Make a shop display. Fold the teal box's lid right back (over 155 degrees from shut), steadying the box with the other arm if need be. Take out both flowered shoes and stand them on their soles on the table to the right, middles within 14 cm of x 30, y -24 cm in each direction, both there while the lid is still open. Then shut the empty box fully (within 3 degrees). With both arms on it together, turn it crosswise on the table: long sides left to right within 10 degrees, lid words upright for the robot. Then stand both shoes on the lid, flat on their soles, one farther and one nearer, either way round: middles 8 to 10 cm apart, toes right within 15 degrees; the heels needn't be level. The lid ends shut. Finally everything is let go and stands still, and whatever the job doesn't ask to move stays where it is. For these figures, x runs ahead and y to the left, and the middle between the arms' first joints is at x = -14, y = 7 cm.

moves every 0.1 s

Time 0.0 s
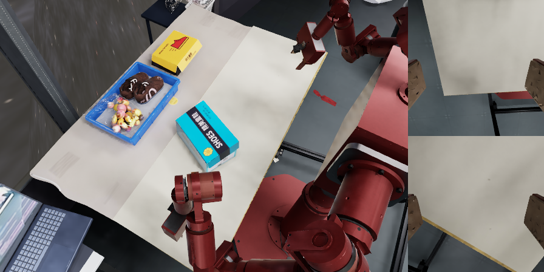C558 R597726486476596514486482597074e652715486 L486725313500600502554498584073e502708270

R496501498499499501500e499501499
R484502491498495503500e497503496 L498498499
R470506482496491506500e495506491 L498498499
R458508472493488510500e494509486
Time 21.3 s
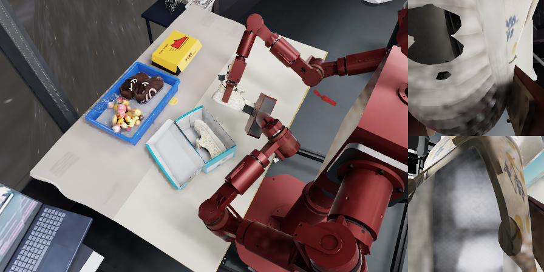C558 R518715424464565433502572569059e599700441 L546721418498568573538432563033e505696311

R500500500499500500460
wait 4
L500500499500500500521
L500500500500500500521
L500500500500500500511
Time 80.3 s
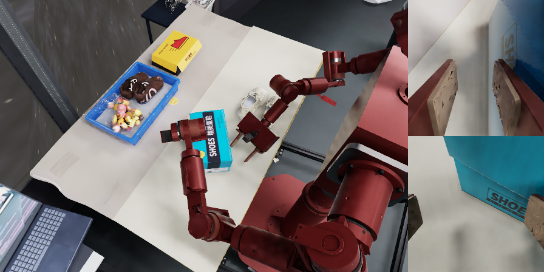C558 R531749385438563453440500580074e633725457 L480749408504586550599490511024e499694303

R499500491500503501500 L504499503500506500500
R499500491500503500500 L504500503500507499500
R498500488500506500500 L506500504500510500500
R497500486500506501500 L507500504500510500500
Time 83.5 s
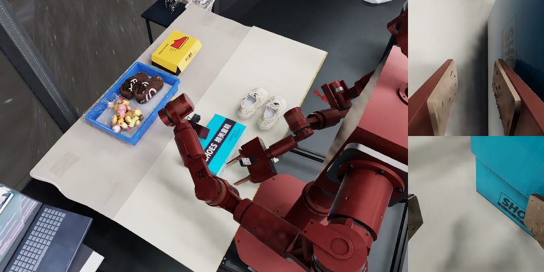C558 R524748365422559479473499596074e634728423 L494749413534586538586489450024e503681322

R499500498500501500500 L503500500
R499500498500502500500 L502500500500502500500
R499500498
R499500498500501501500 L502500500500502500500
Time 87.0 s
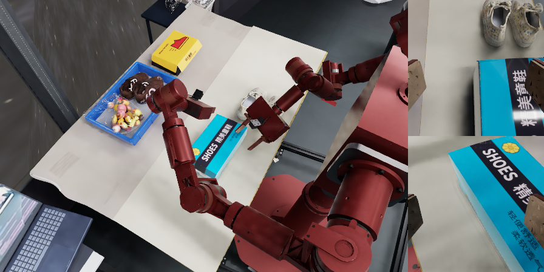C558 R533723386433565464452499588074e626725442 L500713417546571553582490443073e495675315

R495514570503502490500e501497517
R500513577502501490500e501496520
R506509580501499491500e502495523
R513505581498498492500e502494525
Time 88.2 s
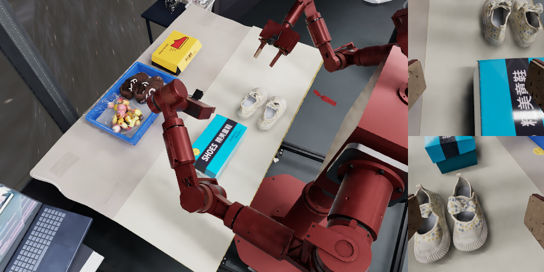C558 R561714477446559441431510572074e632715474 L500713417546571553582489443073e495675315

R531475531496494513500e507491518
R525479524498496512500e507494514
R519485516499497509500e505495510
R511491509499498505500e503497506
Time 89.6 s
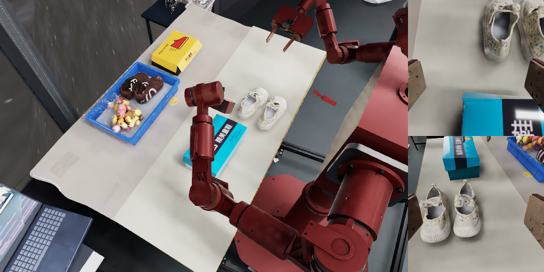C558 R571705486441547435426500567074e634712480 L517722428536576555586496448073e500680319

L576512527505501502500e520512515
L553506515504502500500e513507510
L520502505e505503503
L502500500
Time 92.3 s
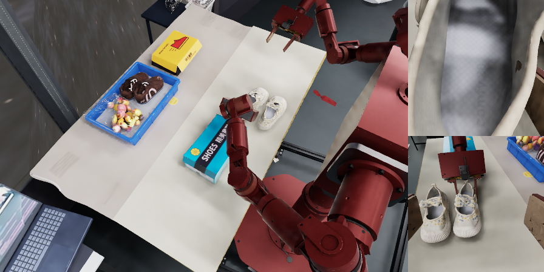C558 R571705486441547435426500567074e634712480 L544757447536572559585499448055e526692334

hold
hold
L500489500
L500479500
L497471497
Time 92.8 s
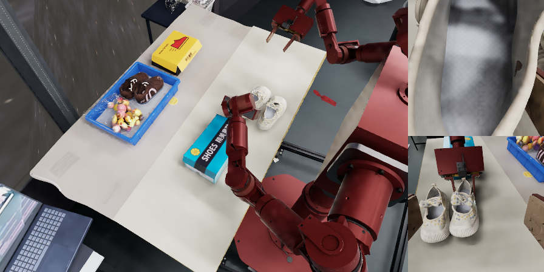C558 R571705486441547435426500567074e634712480 L546752446537572558585498448055e523690333

L494465493
L492460490e468481489
L490458487e467477488
L488457487
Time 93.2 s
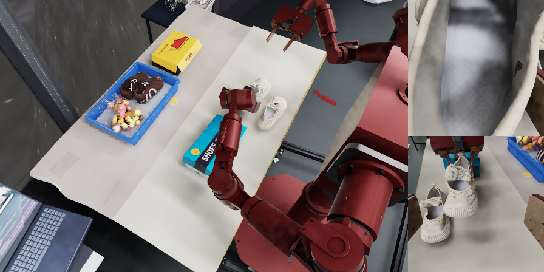C558 R571705486441547435426500567074e634712480 L543735442537573558585499448055e511683328

L489458487
L490457487
L490457487
L494476494
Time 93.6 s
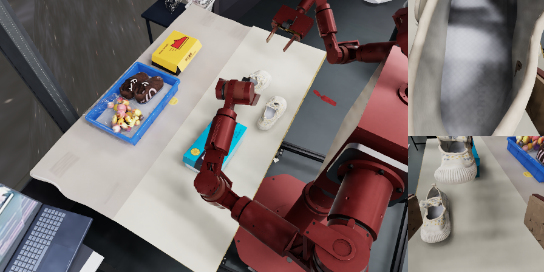C558 R571705486441547435426500567074e634712480 L539717437537573558585499448055e503676324

L498495499
hold
hold
hold
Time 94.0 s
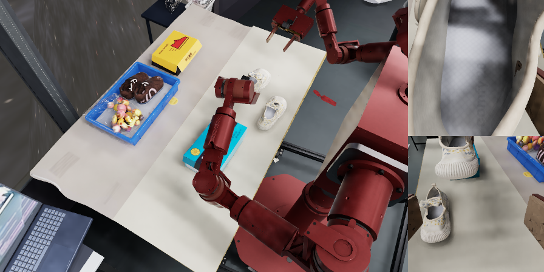C558 R571705486441547435426500567074e634712480 L538716437536573558585500447055e501676323

L489501493e496503494
L461504472499500499490e486514474
L432508446e479526451
L416512424499500499490e478532435
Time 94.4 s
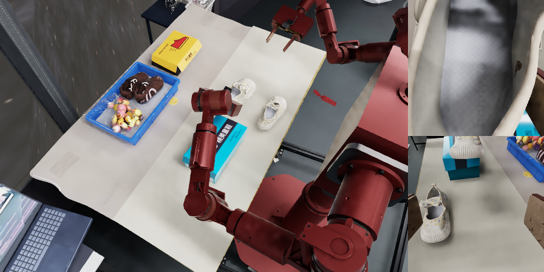C558 R571705486441547435426500567074e634712480 L518718420537573558584499446055e496683310

L417515412499501500490e484530429
L433514418500500501490e491524437
L459509445e496514458
L485504478e499504484
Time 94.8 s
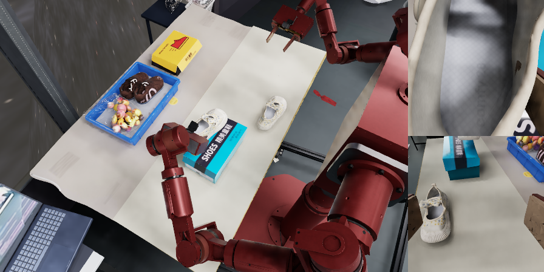C558 R571705486441547435426500567074e634712480 L494723391537573557585499447055e492692287

L498501496
hold
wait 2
L500511501e502504500
L500533500e508513498
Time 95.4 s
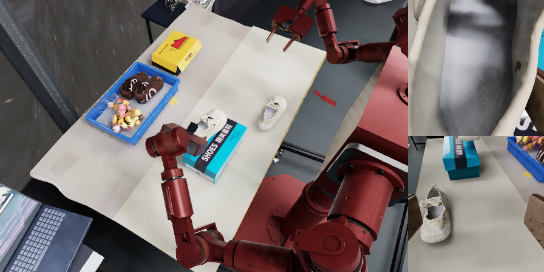C558 R571705486441547435426500567074e634712480 L493726392537573558584500446055e492693286

L500537499e509514498
L501519499e505507500
L501504500
hold
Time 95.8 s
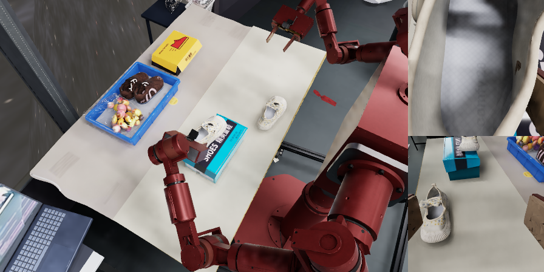C558 R571705486441547435426500567074e634712480 L494734391538572558585499447055e495697285

hold
hold
L500500500499501501519
L500500499499501501519
L501478498500500500509
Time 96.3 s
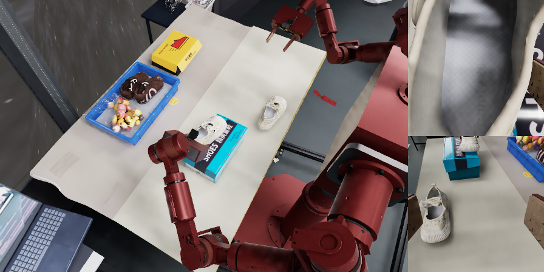C558 R571705486441547435426500567074e634712480 L495733391538573557584499446074e494695286

L502456497
L502448497
L502448496
L501448496
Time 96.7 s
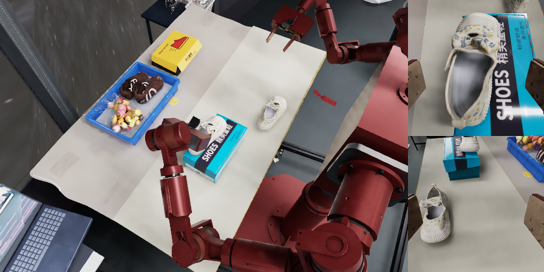C558 R571705486441547435426500567074e634712480 L496711390538573557584498446074e489688287

L502448497
L501470498
L500493500
hold
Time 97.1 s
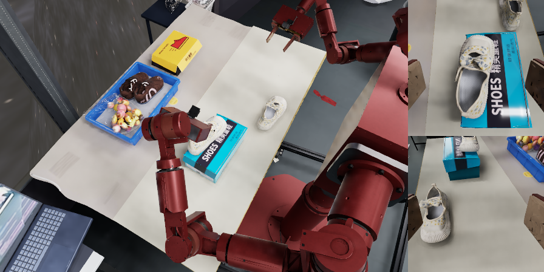C558 R571705486441547435426500567074e634712480 L496699389537573558584500446074e487681289

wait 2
L502502503e500498502
L510506515499498502500e501497508
L521511529498496503500e502495516
L533515539498496503500e504493523
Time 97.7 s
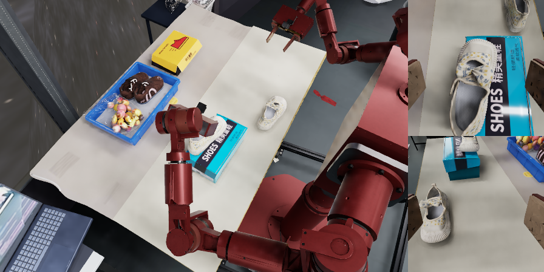C558 R571705486441547435426500567074e634712480 L502704398533575557587500450074e488680293

L544518544499497503500e505491528
L555521545501498503500e507490530
L566524542e510490532
L571525534502501501500e511490532
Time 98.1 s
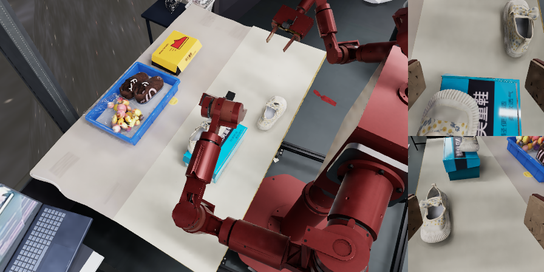C558 R571705486441547435426500567074e634712480 L527714416529576559588502453073e491676306

L573526524502503499500e512491530
L570526514501504498500e512492527
L561523506501505498500e511493523
L547517501500505498500e509495517
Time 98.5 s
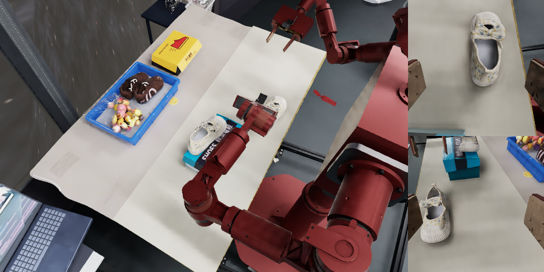C558 R571705486441547435426500567074e634712480 L555725422535574558586500449073e495673316

L527510499e506497510
L510504500e502499503
hold
hold
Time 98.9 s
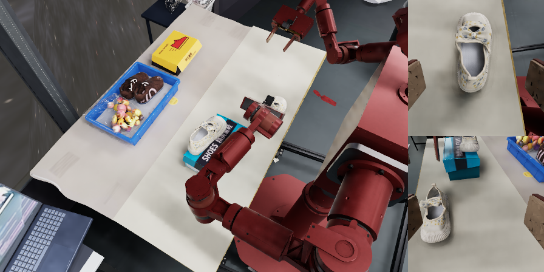C558 R571705486441547435426500567074e634712480 L560726422536574557585499447073e497674319

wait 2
L501510504500500499500e503506502
L505533515e514518508
L510557524500499498500e526529516
L514568525e533533517
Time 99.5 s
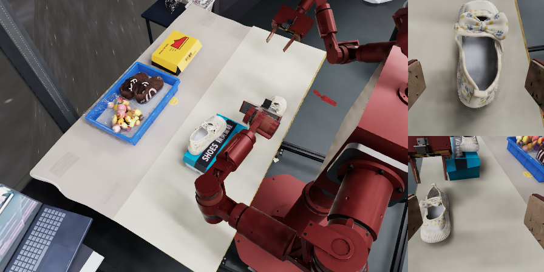C558 R571705486441547435426500567074e634712480 L562743430536573558585499448073e504680323

L514562519501500501500e533530515
L511540511e523519509
L506515504e509507504
L502503500
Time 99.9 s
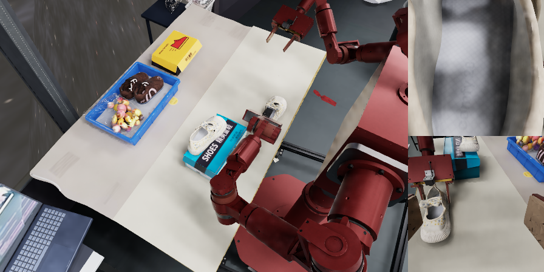C558 R571705486441547435426500567074e634712480 L566758433536573558585499448073e512688327

hold
hold
hold
L500500500500500500460
L500500500500500500460
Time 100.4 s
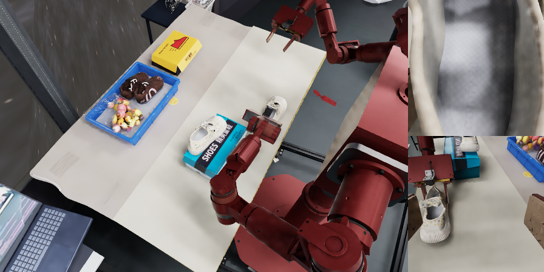C558 R571705486441547435426500567074e634712480 L566758433536573558585500448058e512688327

L500500500500500500460
L500500500500500500460
L500500500500500500460
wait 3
L500490500
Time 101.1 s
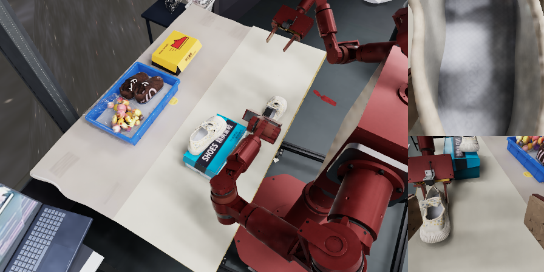C558 R571705486441547435426500567074e634712480 L566758433536573558585500448057e512688327

L500479499
L498470496
L495465493
L492461491
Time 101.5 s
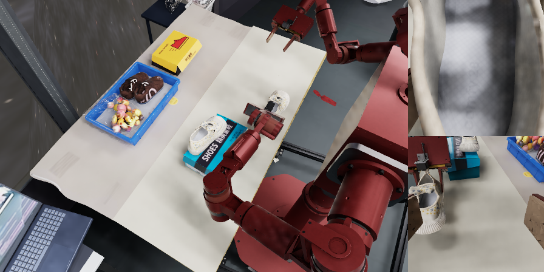C558 R571705486441547435426500567074e634712480 L566744431536573558585499448057e506682325

L490458488
L490457487
L490457487
L490457488
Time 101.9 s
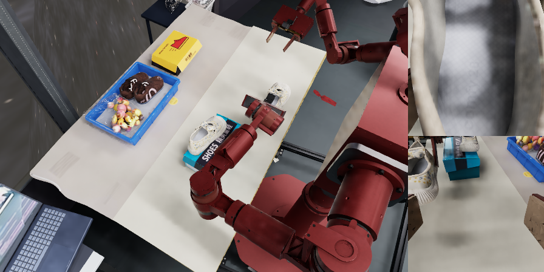C558 R571705486441547435426500567074e634712480 L561726425536573558585499447057e499672322

L490458488
L494476493
L498495498
hold
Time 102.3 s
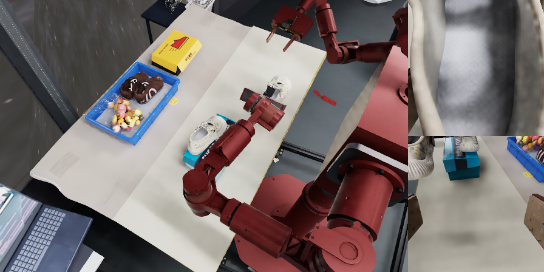C558 R571705486441547435426500567074e634712480 L559716423536573558585500448057e495666320

hold
hold
hold
L497498499e499502497
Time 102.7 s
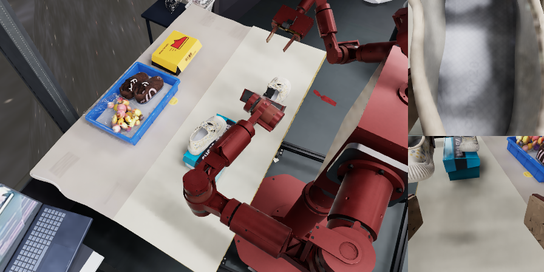C558 R571705486441547435426500567074e634712480 L559717423536573558585500448057e495667319

L488496493e495510489
L475495485500500498490e491521476
L464496476e490529465
L455499467500499498490e491535456
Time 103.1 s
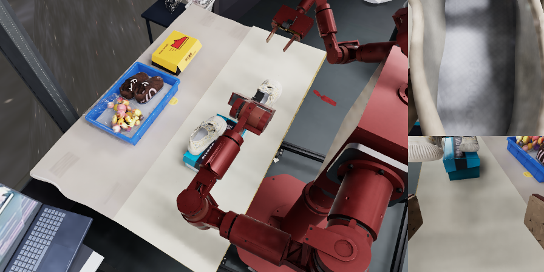C558 R571705486441547435426500567074e634712480 L547714415537572559585499447057e492676308

L449502458e494537449
L447506450e498536445
L449511444499500500490e502533444
L454513443499501501490e506528448
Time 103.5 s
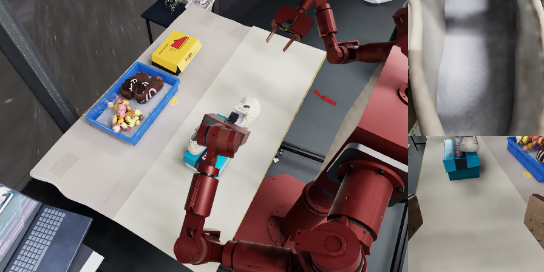C558 R571705486441547435426500567074e634712480 L525716393537572558584500446057e491690286

L463512448e507522455
L474510458498500501490e507515466
L485506474e504508481
L495502491e502503493
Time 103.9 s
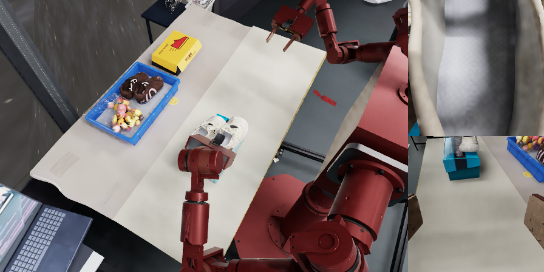C558 R571705486441547435426500567074e634712480 L515720378537574557584499446057e494697272

hold
hold
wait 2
L498514501e504506498
L495540504e512515494
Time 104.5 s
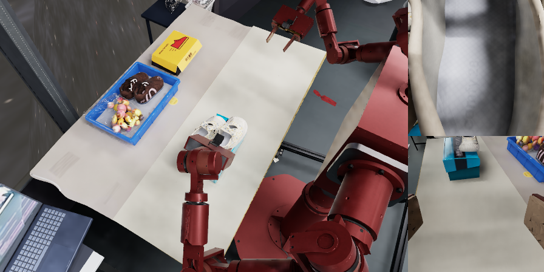C558 R571705486441547435426500567074e634712480 L514724379537573558584500446057e495698272

L495546503e513516494
L499523500e507508496
L501505499
hold
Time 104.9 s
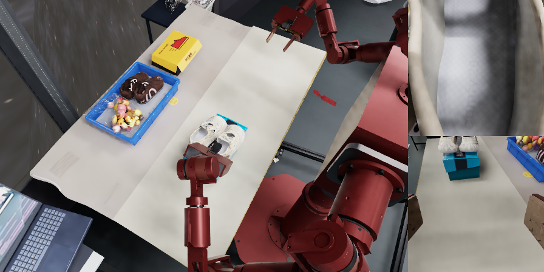C558 R571705486441547435426500567074e634712480 L513734378537574556584499446057e498702270

hold
hold
L499500500500501500517
L499500500500501500517
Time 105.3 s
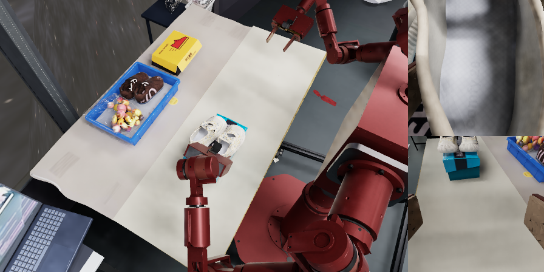C558 R571705486441547435426500567074e634712480 L513734378538573556584499445070e498701270

L497479496500500500508
L495458492
L493452491
L493453490
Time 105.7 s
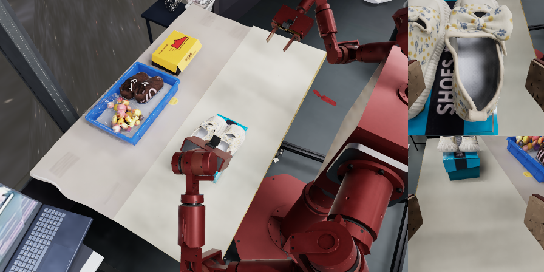C558 R571705486441547435426500567074e634712480 L512718376538573557584498446074e493695271

L493452491
L493452491
L495473495
L498493499
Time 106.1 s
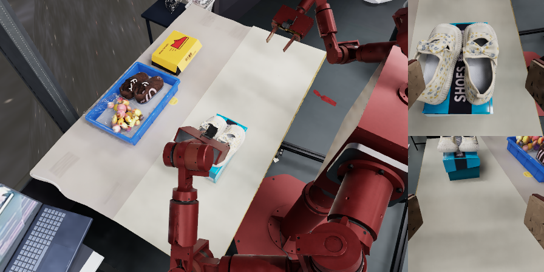C558 R571705486441547435426500567074e634712480 L509701373537573558584500446074e488687272

hold
hold
hold
hold
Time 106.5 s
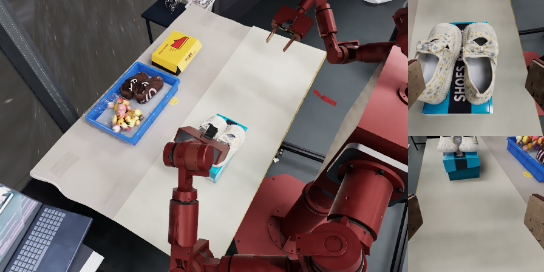C558 R571705486441547435426500567074e634712480 L509701373537573558584500446074e488687272

hold
hold
hold
hold
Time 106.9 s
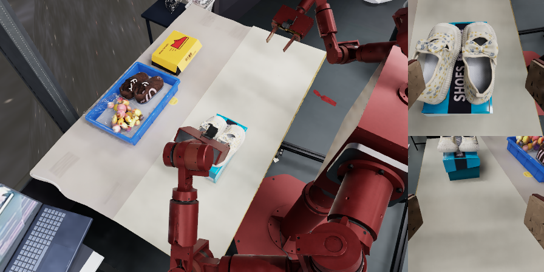C558 R571705486441547435426500567074e634712480 L509701373537573558584500446074e488687272

hold
hold
hold
hold
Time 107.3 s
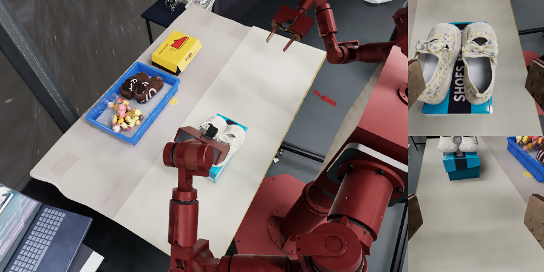C558 R571705486441547435426500567074e634712480 L509701373537573558584500446074e488687272

done
